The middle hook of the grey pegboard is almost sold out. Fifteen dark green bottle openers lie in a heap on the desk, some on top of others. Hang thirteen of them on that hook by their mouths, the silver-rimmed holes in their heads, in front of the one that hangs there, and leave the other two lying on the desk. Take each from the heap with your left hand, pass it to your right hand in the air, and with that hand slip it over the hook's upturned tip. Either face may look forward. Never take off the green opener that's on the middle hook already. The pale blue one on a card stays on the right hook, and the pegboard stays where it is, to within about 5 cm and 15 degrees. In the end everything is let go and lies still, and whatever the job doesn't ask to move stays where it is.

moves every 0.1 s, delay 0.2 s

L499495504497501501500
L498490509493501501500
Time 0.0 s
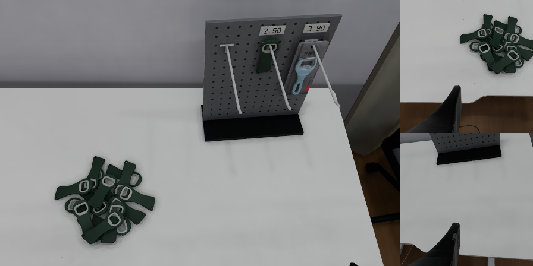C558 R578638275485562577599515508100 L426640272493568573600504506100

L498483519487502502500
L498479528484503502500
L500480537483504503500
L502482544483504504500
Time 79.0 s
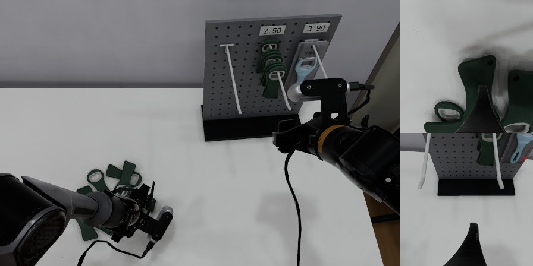C558 R550623332498574567600496507068 L465704322498594534452528417054

L497506496
L497506495
L496503493
L495500491
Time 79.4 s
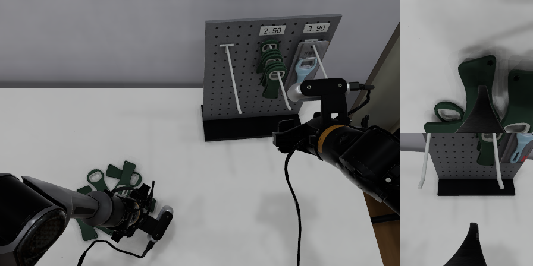C558 R550623332498574567600496507068 L465704322497594533452528417054

L496498490
L496496490
L495497493
L497499496
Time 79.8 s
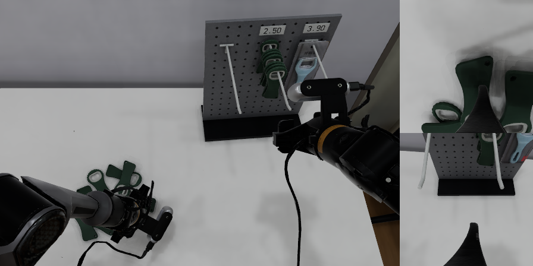C558 R550623332498574567600496507068 L465704322497595532453527416054

L497502497
L497504498
L497506499
L496507498
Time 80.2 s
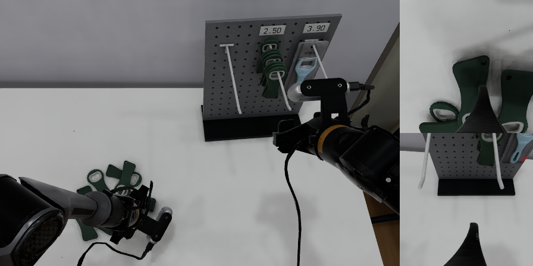C558 R550623332498574567600496507068 L465704321497595531453526416054

L497506498
L497506497
L496506496
L496506495
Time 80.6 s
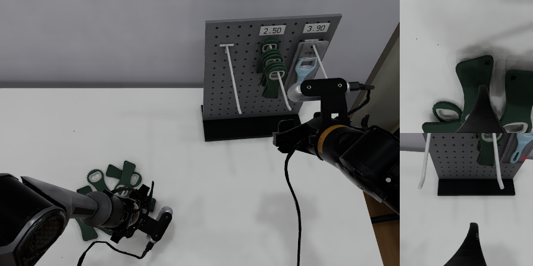C558 R550623332498574567600496507068 L465704322497594533452528417054

L496506495
L496506495
L496506495
L496506495
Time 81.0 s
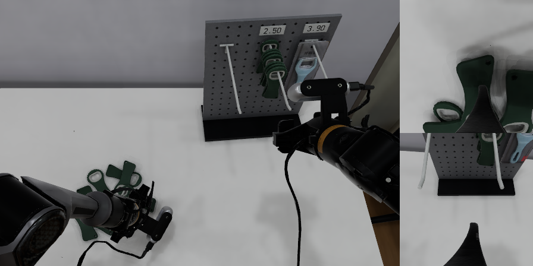C558 R550623332498574567600496507068 L465704322497594533452528417054

L496506495
L496506495
L496499492498498501500
L495492488498498502500
L489481487498488500540
L484471488498478497540
L471470493500458493532
L460473496501442490512
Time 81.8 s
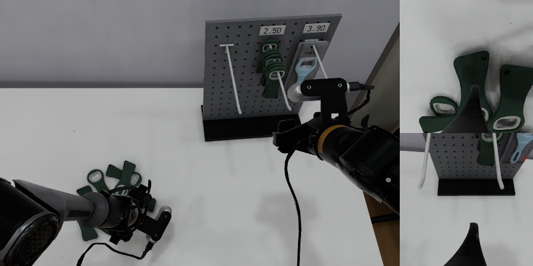C558 R550623332498574567600496507068 L464701321497595532458528414077

L454477495501433488500
L454479492501430487500
L459480487500430485500
L462481483500431484500
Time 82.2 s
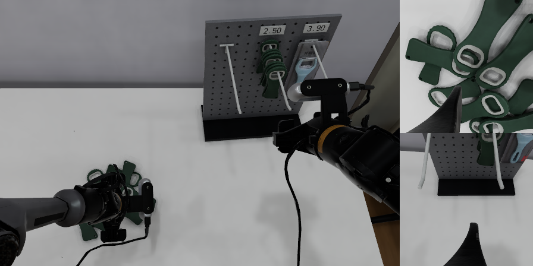C558 R550623332498574567600496507068 L454692322490595531507531405098

L468481480500431483500
L472482478500431483500
L477482476499431482500
L481482475498432481500
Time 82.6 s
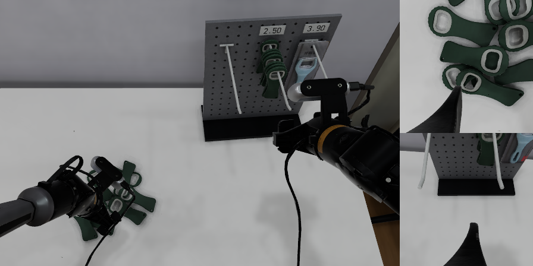C558 R550623332498574567600496507068 L439684319486597522582524448098

L487484478498436480500
L491486481499439481500
L493499491500457487500
L493510499501472492500
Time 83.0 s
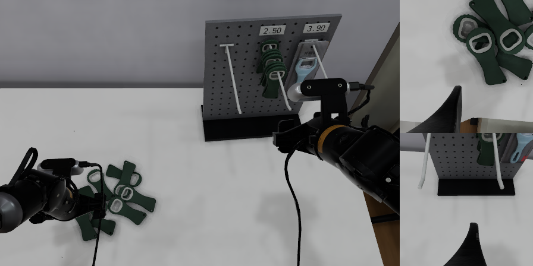C558 R550623332498574567600496507068 L432679312493599514598504518098

L495515499500488497500
L497516498499497500500
L499512496
L499507495
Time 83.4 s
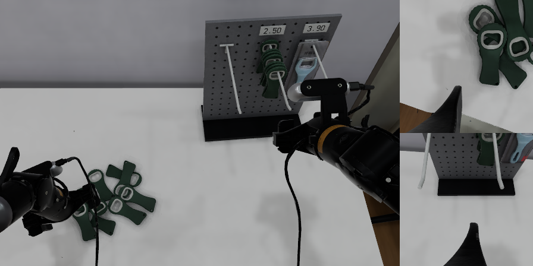C558 R550623332498574567600496507068 L430680311497599514589496546098

L499504495
L499504495
L499504495
L499503495
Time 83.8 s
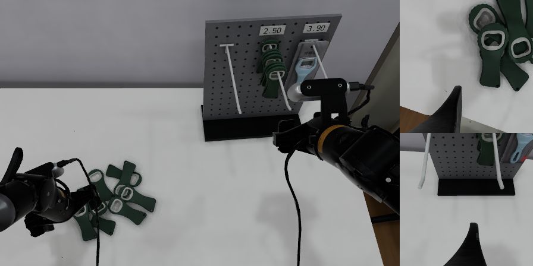C558 R550623332498574567600496507068 L430682312497599514589496546098

L499502496
L500502497
L500501498
hold
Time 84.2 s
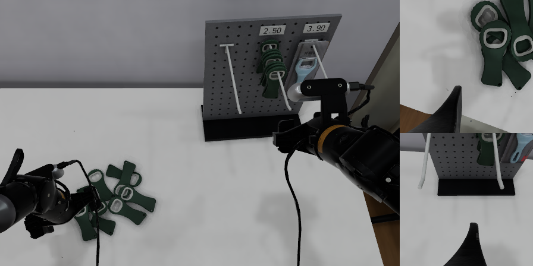C558 R550623332498574567600496507068 L430683311497599513589497546098

hold
hold
L500509502501500500460
L501519504502501500460
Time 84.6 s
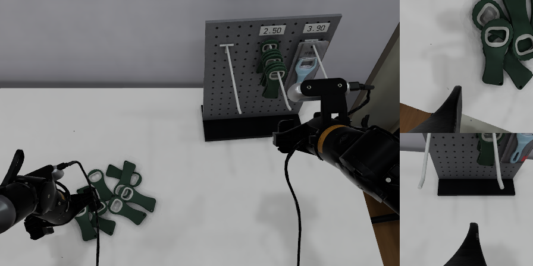C558 R550623332498574567600496507068 L430683310497599513588497547098

L501533505502501499464
L501542505501501499483
L501542503501501499494
L501539503
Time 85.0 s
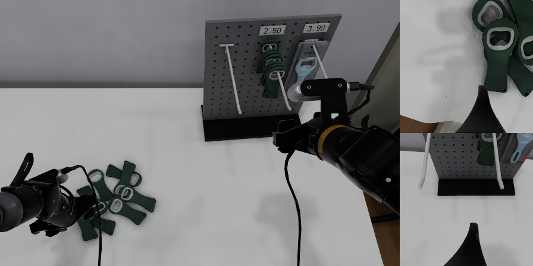C558 R550623332498574567600496507068 L430690311497599513589496546052

L500530502500500500500
L500524502
L500514500
L500507500499500499500
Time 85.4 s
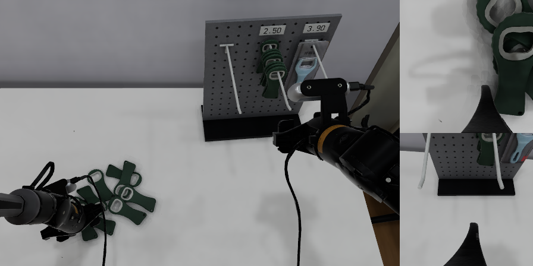C558 R550623332498574567600496507068 L431703311498599513589496545049

L500503499
hold
hold
hold
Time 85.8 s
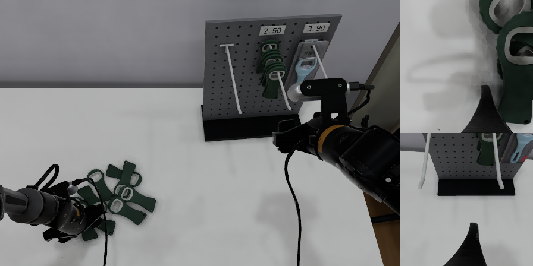C558 R550623332498574567600496507068 L431706311498599512589496545049

hold
R493506495494508509500 L500501499499500501469
R486512489487515518500 L499501499499500501469
R475519481478525529500 L499496496498499501482
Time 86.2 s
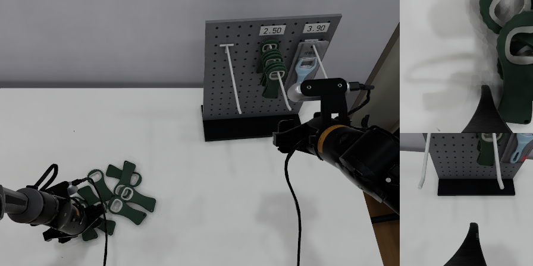C558 R550623332498575566600497506068 L431706312499599513589495545043

R466523475471532536500 L498490493497500501489
R460521471467535537500 L503476494497505501489
R457518469465535536500 L508463498499509501489
R455513467463535532500 L525456508505525503490
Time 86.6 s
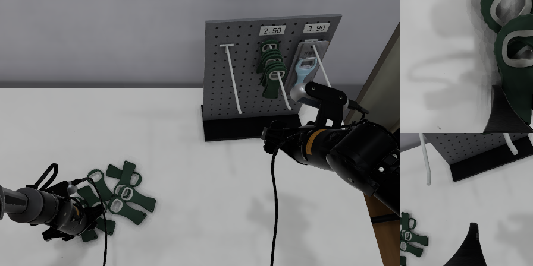C558 R542628326489586549594525476068 L430705311498599511589497545030

R454510465462534529500 L539454516509539504490
R455506467463531525500 L555457519513553506490
R456504470465528521500 L565458519515561508490
R462507482476518514500 L570458511517562509490
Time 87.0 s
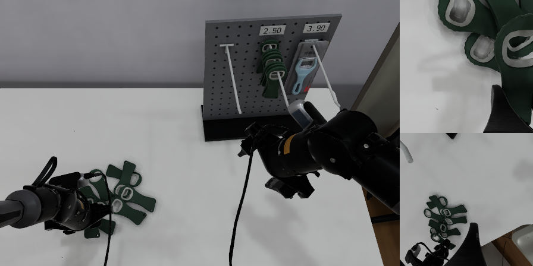C558 R527632315471593521563535431068 L439693312499599514598499518030

R468511492485511509500 L571457504518561508490
R473516500493504504500 L570456496518559508490
R475518506499500502500 L570455490519558507490
R478518506 L561458487518549506490
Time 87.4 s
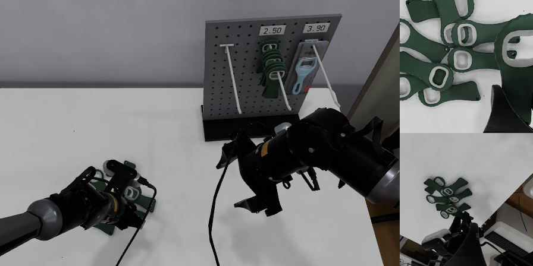C558 R516635309460592504542523412068 L462681315506596528586509451030

R481516505 L552461485516541504490
R488511503499499501500 L533471490511524501490
R494508501 L519479495507513499490
R497506500 L509486500504505498490
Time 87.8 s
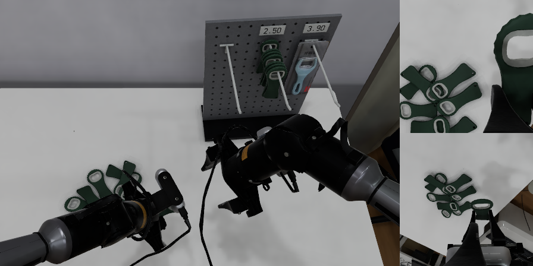C558 R510639311459591504543524413068 L480671311517592536551524417030

R498504501 L506488502503502498490
R498503501 L505489502503501498490
R498503501 L504489503503500498490
R498503501 L504489503503500498490
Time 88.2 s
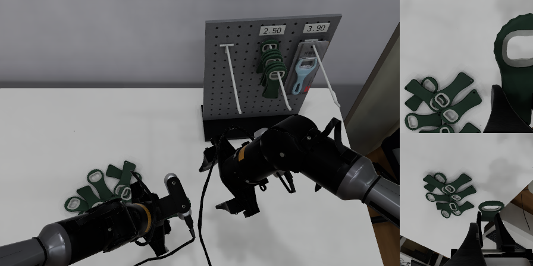C558 R509641311459591504543523413068 L484669310520590538541527413030

R499502501 L504490503503500497490
L504491502502500498490
L503495501
L502497501
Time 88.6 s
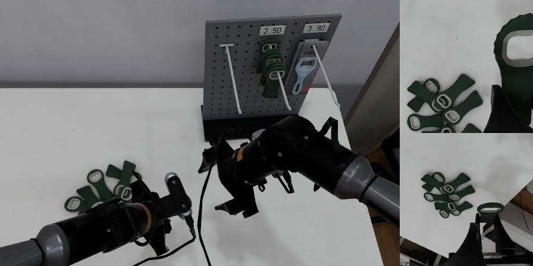C558 R509641311459591503544522413068 L484667310521590539541528413030

hold
hold
hold
R492508502501500501490
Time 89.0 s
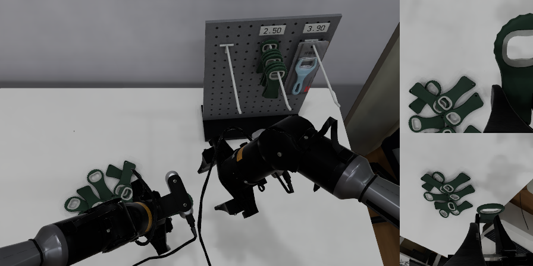C558 R509642310459591502544522413068 L485666310522589540541528413030

R484516503501500503490
R474530503501500504495
R467541501501499505500
R469544499500499504500
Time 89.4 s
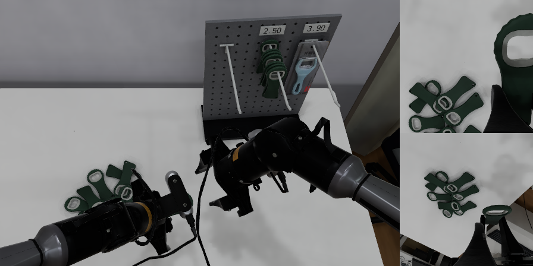C558 R506644312457590504542524413059 L485666310522589540541528413030

R473541498
R481529497
R487520496499499499500
R494511496
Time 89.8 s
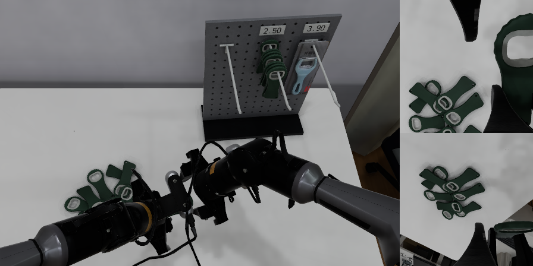C558 R496658312453588504542526413059 L485666310522589540541528413030

R497505496
R498500498
R499499499
R499499499500500500474
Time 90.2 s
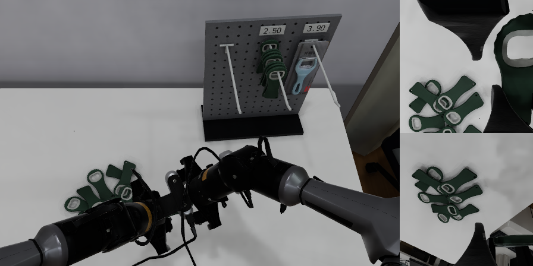C558 R494662312454589502543524413059 L485666310522589540541528413030

R499499499500500500474
R499499499500500500487
R499499500500501501488
R499499500500500501488
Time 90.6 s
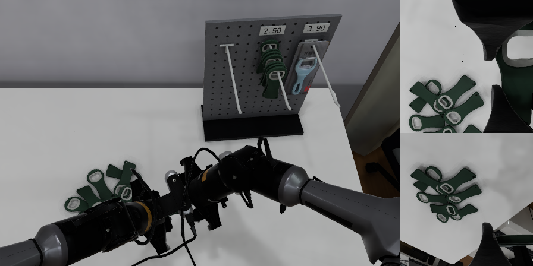C558 R494662311455589502543524413045 L485666311521589540541528414030

R499499500500500500488
R500498500 L498499497500500500540
R501497500 L495497496500500500540
R511492503 L486496494497493498540
R521486505 L476496491494487497540
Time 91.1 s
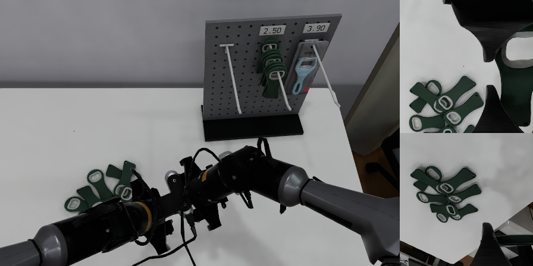C558 R494662311455589502543524413045 L485665310522589540541529414050

R538477511508491495490 L472502496488469492526
R552473516515484491490 L472508503483454488510
R563470523528472482490 L476513511480443485500
R568470529537464475490 L479515515480438484500
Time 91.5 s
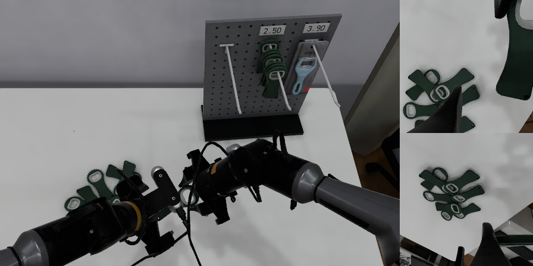C558 R500657314454589505546528416045 L480663310521589540558521421098

R571467531540461469490 L481517518480436484500
R572465531540462465490 L480518518481436484500
R573461528537465462490 L480519517482436485500
R573459526534467460490 L479519516482436485500
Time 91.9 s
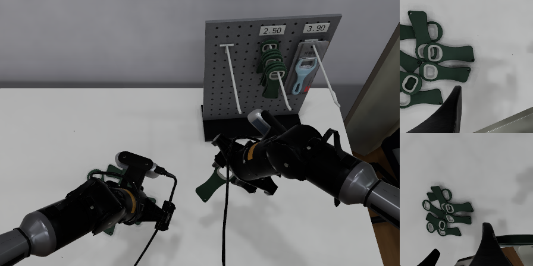C558 R519646323470591528579540454045 L473666314514593533596495474099

R567460525529473461490 L479519515483435486500
R560462524525478463490 L478519515483435487500
R543473523517488474490 L479521515485438488500
R528483522511494484490 L480523515486441489500
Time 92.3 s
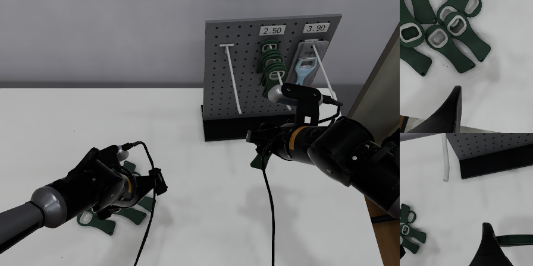C558 R540632333489583555599514499045 L468671319510596525587480544099

R515492516505499493490 L486528514490457493500
R507496511502500497490 L491531513493471496500
R504498507 L494526509496486499500
R504499505 L497520505497495500500
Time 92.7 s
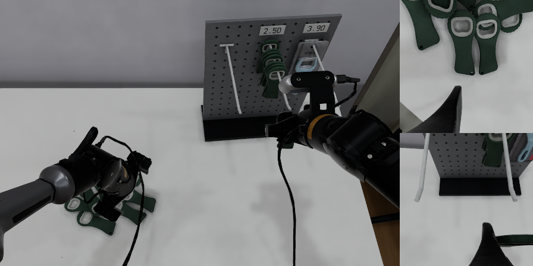C558 R549627338497577564600498507045 L463677324508598519548480585099

R505499503 L497512502
R505499503 L496508501
R504499503 L496506500
R503499502 L496505500
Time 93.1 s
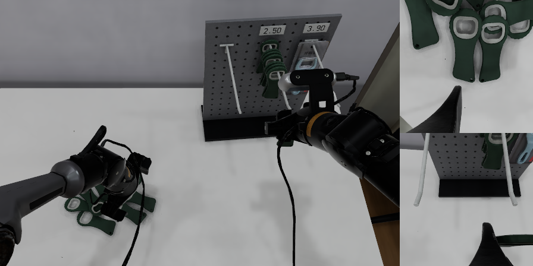C558 R549627339498577564600497507045 L464683325507598517540482590099

R502500501 L496505500
L496505499
L497504499
L499503499
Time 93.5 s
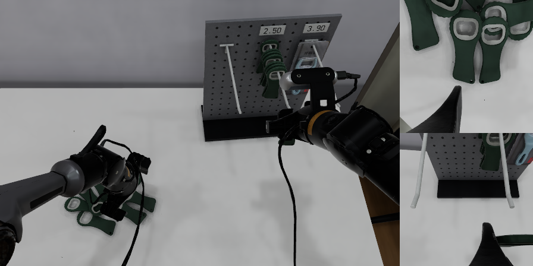C558 R549627340498577564600497507045 L463684326507598516540482590099

hold
hold
hold
hold
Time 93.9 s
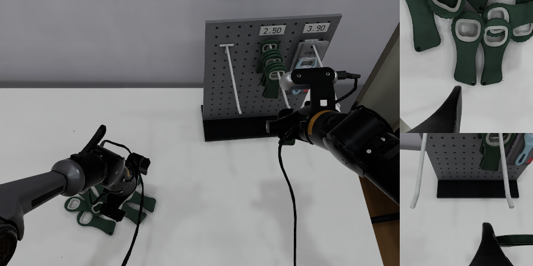C558 R549627340498577564600496507045 L463684326506599516539483590099

R500501503499500500490 L501507501500500502460
R500502507498500499490 L502513503499500503460
R499502512496500499490 L504523506498499505460
R498503515495500500490 L506530509498500507475
R497504515496500501490 L508533510498500507488
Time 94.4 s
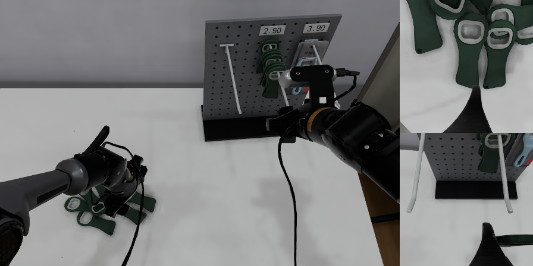C558 R550627342499577564600495507045 L462688326504599514538485591059

R497504515 L508534510499500506500
R497505515 L506530508500500504500
R497504515501500501490 L504527506
R496504514 L503519505
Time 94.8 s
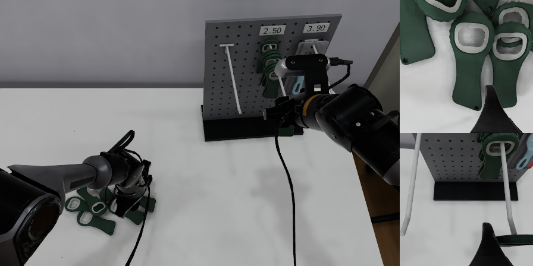C558 R549628347500579561600494507045 L464699328497599510539492592041

R496503514502500502490 L502514504500501500500
R497501511502500502490 L502507503
R498499508 L501503502
R497498504
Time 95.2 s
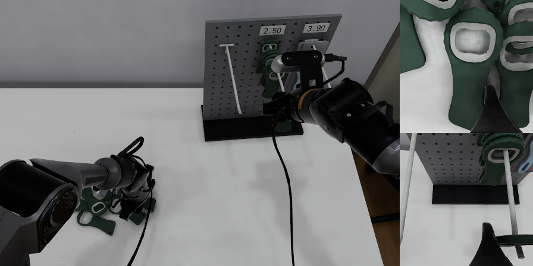C558 R549630352500579561600494507045 L464706329496599510539492592041

R497498503
R497498501
R497498501
R497498501
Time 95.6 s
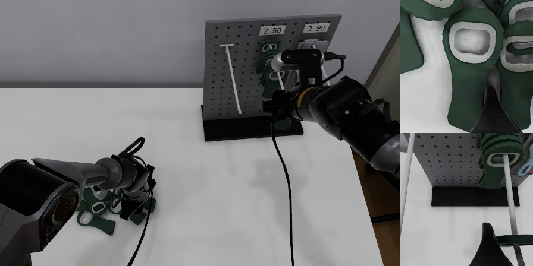C558 R549631353500579561600494507045 L465707329496599510539492592041

R497498501
R498498501
R498498500
hold
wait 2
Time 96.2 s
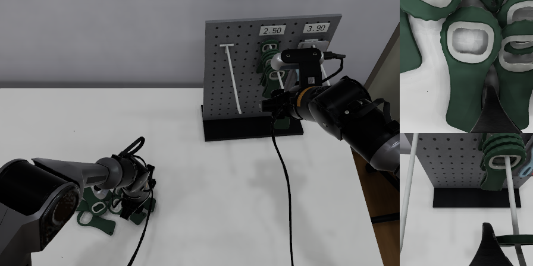C558 R549630353499579562600495507045 L465707329496599510539492592041

R498499511501500500490 L500500500500500500475
R497499522 L500500500500500500475
R496500537502500500490 L499494499499500501487
R496502546502500500490 L498489497499500501487
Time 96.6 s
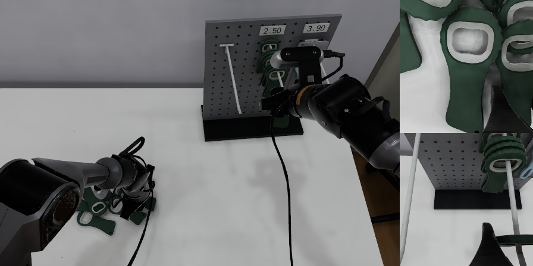C558 R548630355499578562600496507045 L465707329496599510539492592030

R497503541 L500475495499505501487
R499503532501500500490 L502461494500510501490
R500502517501500500514 L509456492502524502490
R501502507500500499514 L515457489504535503490
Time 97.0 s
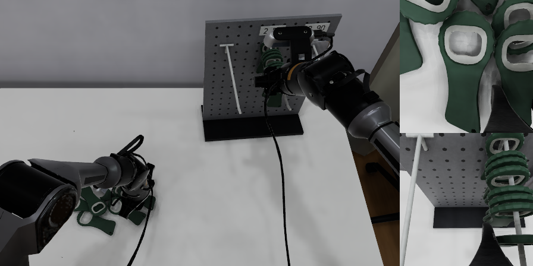C558 R546630369499577564600496507045 L464703330496599511543492590030

R501495493500500499520 L519464485505545505490
R501489484501500500511 L519471482506550506490
R504484463501501500505 L517475480507551507490
R507482445 L516476480508551508490
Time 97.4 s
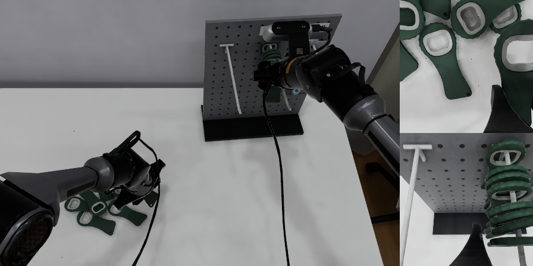C558 R546630371498576565600497506065 L469690329499598517574489567030

R505490432499503502500 L516476481509550508490
R504498425497505505500 L517475481510550508490
R491515430487513516500 L516476480510550508490
R480527437479520527500 L516477480511550509490
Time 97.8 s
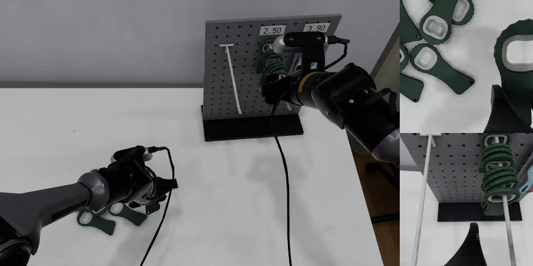C558 R547623355497575567600499506068 L474683324503597524599493516030

R465536445469528536500 L515478479512550509490
R455541447462533541500 L514478479512549510490
R450537446457536539500 L513479478513549510490
R449535445454536536500 L513479478514548510490
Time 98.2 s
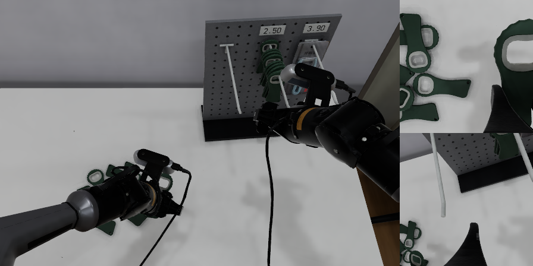C558 R539629336485584552594528481068 L479676319509594532592504460030

R450529444452535530500 L511481478514545509490
R450523445452533526500 L510483480513541508490
R457522457462525518500 L507487484510529506490
R462521469472517511500 L505491488507518503490
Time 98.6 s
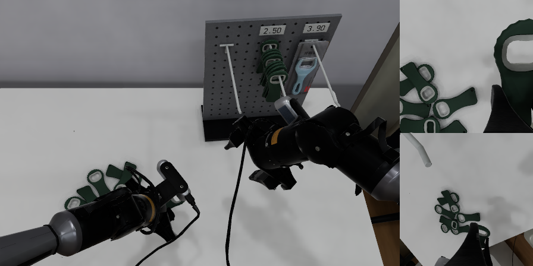C558 R521636320463591520560540431068 L484669313517591537558521421030

R476519482485507504500 L502494493503508500490
R487517491493502500500 L501496495501503499490
R495511495497500499500 L501497496
R499508495 L501498497
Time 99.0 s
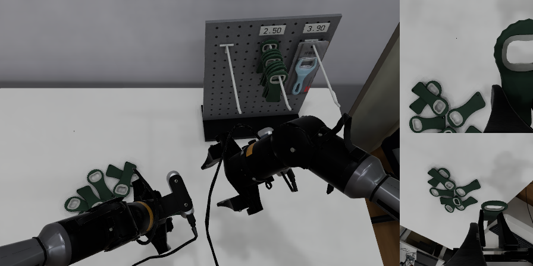C558 R510641312453588503541525413068 L485667311521589539539529413030

R501507495 L501498497
R501507495498500498500 L501498496
R501507494497500498500 L501498497
R501507494497500498500 L500499497
